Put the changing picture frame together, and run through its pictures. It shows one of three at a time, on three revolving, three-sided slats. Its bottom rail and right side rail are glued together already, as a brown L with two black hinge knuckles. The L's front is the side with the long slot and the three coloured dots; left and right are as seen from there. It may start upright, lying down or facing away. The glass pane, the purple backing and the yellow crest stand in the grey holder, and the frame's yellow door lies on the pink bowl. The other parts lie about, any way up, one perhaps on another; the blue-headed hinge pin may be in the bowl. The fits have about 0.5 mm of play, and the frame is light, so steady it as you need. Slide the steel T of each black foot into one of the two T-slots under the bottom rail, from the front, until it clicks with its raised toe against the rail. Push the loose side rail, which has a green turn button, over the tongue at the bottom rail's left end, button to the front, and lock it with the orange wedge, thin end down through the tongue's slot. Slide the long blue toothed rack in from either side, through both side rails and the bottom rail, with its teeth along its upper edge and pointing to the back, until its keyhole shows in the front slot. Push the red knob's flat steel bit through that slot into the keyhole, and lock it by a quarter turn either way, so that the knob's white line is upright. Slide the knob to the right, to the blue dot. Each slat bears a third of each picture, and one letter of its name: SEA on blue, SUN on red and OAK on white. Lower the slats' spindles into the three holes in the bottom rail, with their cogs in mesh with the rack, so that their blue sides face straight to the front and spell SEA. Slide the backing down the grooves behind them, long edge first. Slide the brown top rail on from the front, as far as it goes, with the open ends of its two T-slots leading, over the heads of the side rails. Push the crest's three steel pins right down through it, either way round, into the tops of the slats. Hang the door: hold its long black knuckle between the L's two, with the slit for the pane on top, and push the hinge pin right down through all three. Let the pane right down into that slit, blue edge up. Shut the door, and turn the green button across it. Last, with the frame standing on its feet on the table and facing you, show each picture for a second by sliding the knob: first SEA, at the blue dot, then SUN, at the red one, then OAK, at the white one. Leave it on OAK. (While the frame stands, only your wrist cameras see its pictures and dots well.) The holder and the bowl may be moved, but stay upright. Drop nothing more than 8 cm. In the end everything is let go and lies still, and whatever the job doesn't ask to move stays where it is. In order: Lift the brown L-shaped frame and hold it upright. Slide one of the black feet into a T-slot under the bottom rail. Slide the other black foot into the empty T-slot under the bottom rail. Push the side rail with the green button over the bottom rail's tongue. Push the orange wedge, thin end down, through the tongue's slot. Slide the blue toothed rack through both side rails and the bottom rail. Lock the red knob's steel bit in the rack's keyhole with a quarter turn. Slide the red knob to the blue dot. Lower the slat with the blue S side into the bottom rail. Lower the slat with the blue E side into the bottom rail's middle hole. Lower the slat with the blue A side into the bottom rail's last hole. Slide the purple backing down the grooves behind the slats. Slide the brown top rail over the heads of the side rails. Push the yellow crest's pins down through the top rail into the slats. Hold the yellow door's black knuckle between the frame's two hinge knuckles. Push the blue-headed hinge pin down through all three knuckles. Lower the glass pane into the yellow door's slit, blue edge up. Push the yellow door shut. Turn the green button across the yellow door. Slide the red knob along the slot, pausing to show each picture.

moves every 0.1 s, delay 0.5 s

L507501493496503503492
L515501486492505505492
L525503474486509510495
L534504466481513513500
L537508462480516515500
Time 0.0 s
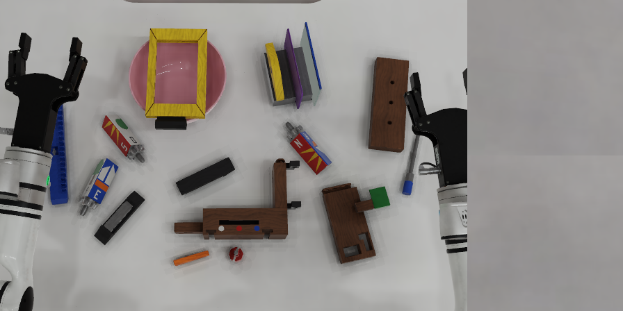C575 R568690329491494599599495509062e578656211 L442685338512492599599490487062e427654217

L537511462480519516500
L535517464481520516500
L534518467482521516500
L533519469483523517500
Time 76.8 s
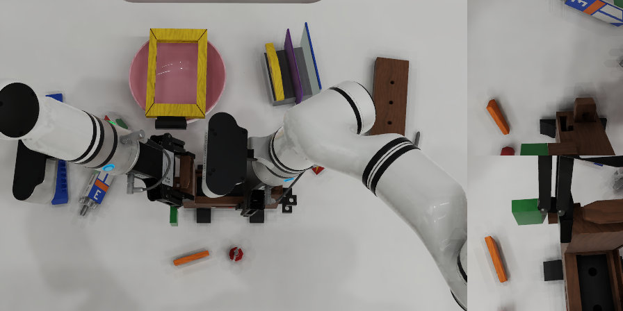C575 R504730299474597500500500600052e556629261 L486713299548587500500500600052e418610263

L501500500500500500506
L498500499
L498500499
L497501500
L498501501
hold
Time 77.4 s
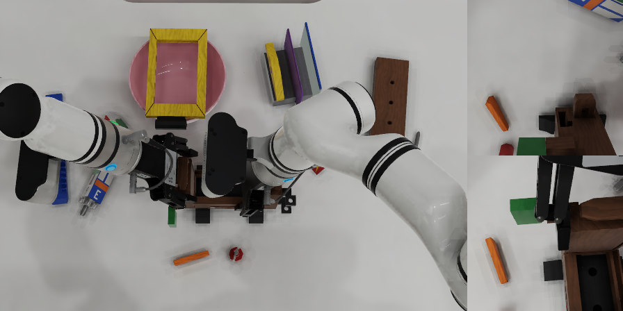C575 R503730299474597500500500600052e556629261 L487712299549587500500500600058e418611263

hold
hold
L495492499
L490483499
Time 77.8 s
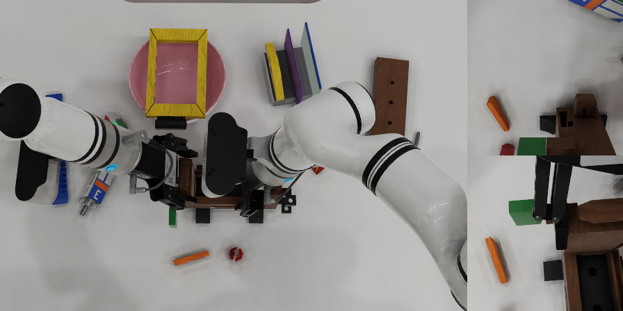C575 R503730299474597500500500600052e556629261 L486712299549587500500500600058e418610263

L486475495501499498500
L488470490501498496500
L489473474500495491465
L492476462501492486465e450497458
L485504453501490483476e449527438
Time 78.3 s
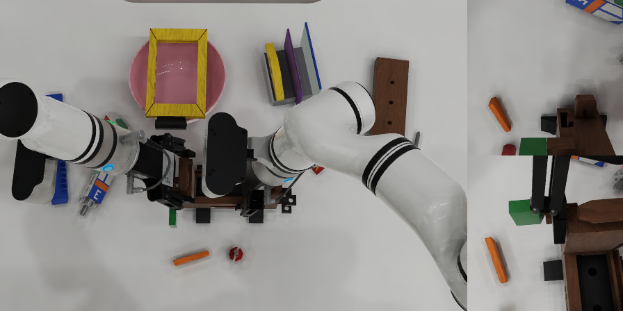C575 R503730299474597500500500600052e556629261 L485711298549587499501500600058e416609262

L479527455502489481493
L474547460500487482500
L475554469499486483500
L492549480499486484500
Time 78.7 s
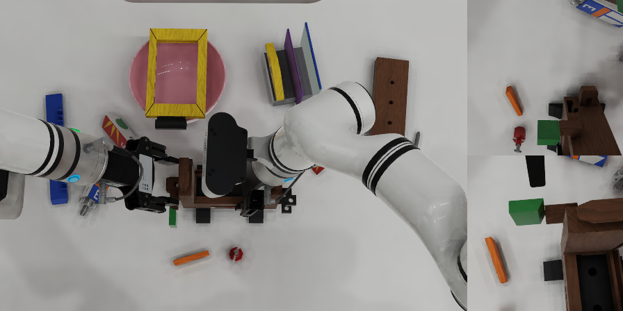C575 R503730299474597500500500600052e556629261 L481700292556583503496499600039e404604254

L510542486500487484500
L521525495501491488500
L519515499499493492500
L510504503500497496500
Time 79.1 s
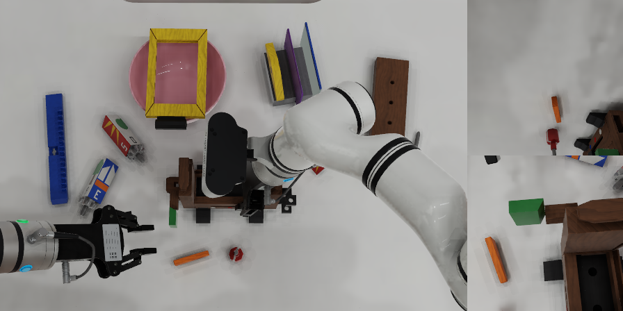C575 R503730299474597500500500600052e556629261 L473711275574566514484496599023e392622227

L502502500
L498500502
hold
hold
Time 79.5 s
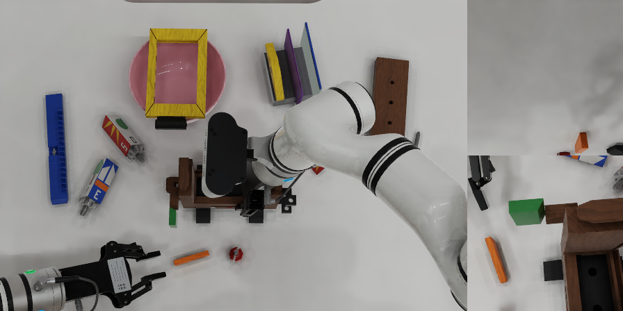C575 R503730299474597500500500600052e556629261 L476726270582551525471499596023e403642213

hold
hold
hold
hold
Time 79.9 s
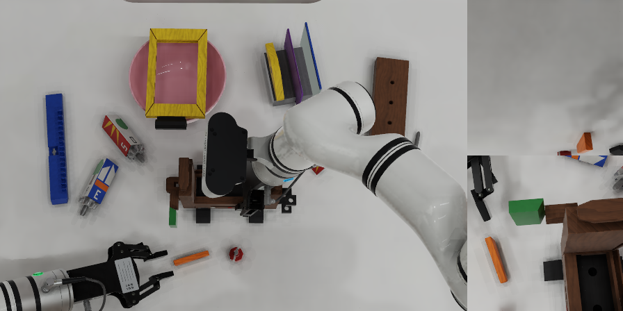C575 R503730299474597500500500600052e556629261 L478726270583550526469500595023e406644214

L502509501
L504517501
L504514500
L505510501
L507510503
L509508503
L507507502
L504505501
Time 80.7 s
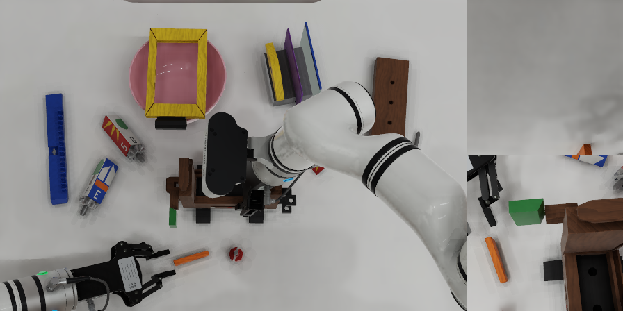C575 R503730299474597500500500600052e556629261 L478730271583549527470500595023e409646216

L505503501
L506503502
L507504502
L505503501
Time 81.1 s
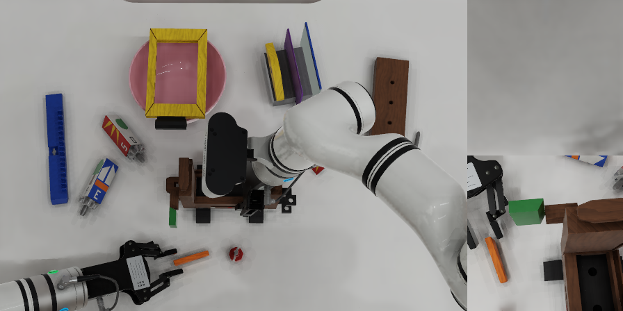C575 R503730299474597500500500600052e556629261 L481734271583550527469500595023e414648219

L503501500500500500488
L501501500501500500488
L501501500500500500481
L501500500499500499487
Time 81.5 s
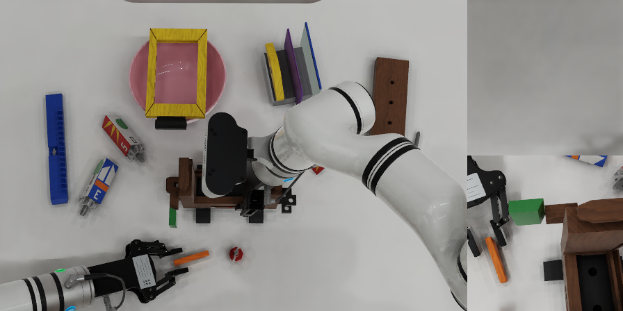C575 R503730299474597500500500600052e556629261 L483736272583550527469500595023e416649220

L501500500500501500494
L500500500500500500494
L500500500500500500494
L498501499
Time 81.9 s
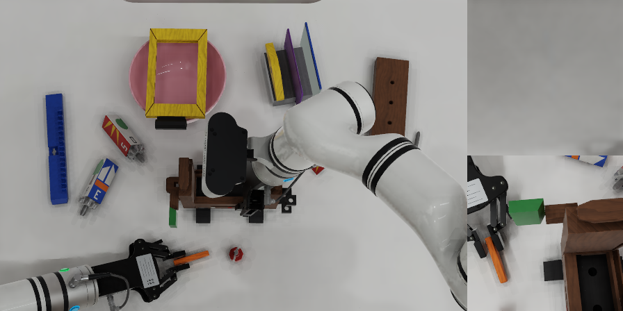C575 R503730299474597500500500600052e556629261 L483736272583549527469500595010e417650221

hold
hold
hold
L499490500
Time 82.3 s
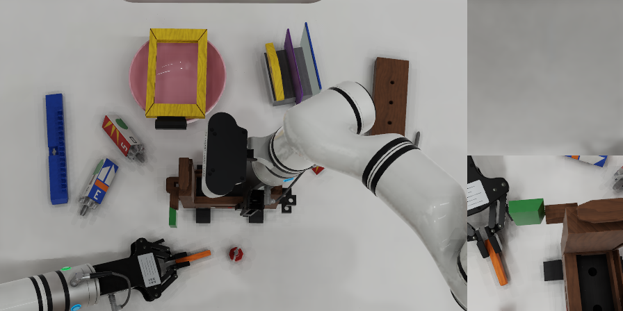C575 R503730299474597500500500600052e556629261 L484736273583549527470500595007e418650221

L499480499
L493472492503502502494
L489468487505503503494
L487475491511512506494
L489482497517522507494
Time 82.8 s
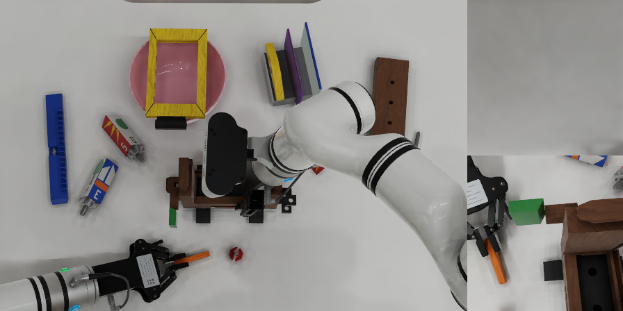C575 R503730299474597500500500600052e556629261 L484735272583549526469500595007e416649220

L490487505518526507494
L491491507517525507494
L492492508518525507494
L492492507518526507494
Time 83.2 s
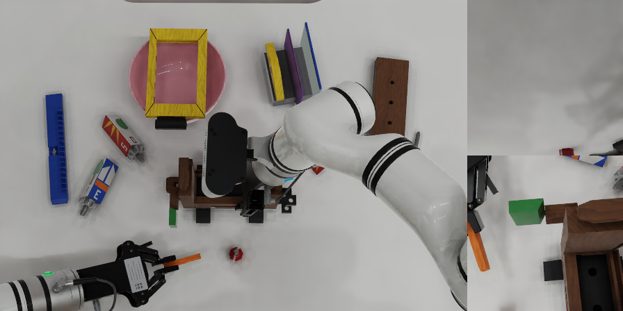C575 R503730299474597500500500600052e556629261 L480725270582551525474494596007e405643214

L491492509518526507494
L491492509518525507494
L492492508517525507494
L492493507517526508494
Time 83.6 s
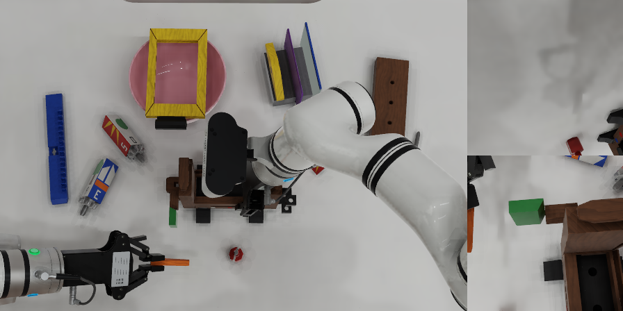C575 R503730299474597500500500600052e556629261 L476720270583555509511468594007e402638223

L492493507518526508494
L492492507518526507494
L492492507518526507494
L493492508518526507494
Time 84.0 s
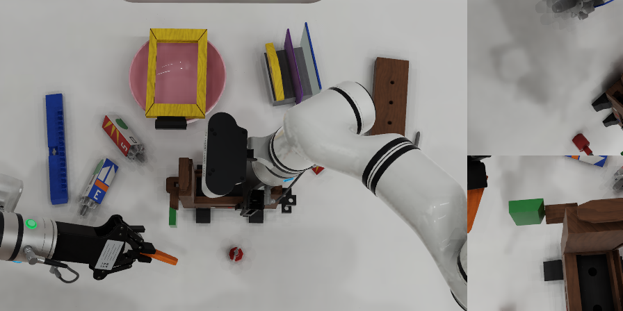C575 R503730299474597500500500600052e556629261 L473717273578562494547448572007e403633235

L494494509518526505494e503491511
L495495510519526504494e504494508
L498496511519525502494
L500495513519526501494
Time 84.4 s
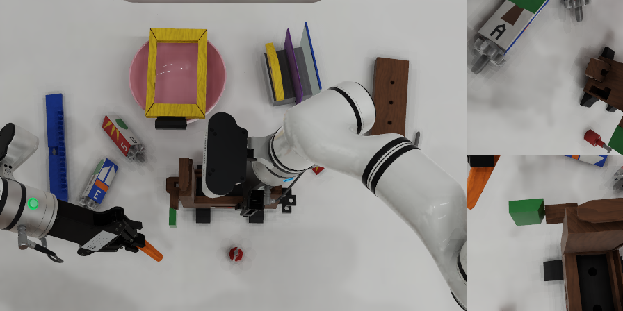C575 R503730299474597500500500600052e556629261 L469714276567573485573441534007e404627243

L499497515519525501494
L500498516519525500494
L500499516519525500494
L500499516519525499494
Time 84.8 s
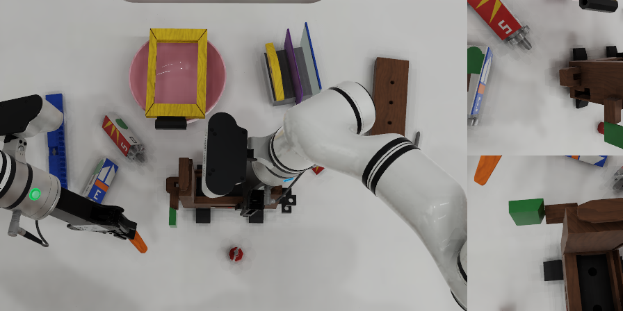C575 R503730299474597500500500600052e556629261 L466712279555582483581443488007e405623247

L501499515519525499494
L501499515518524500494
L502498515519525499494
L501498516519525499494
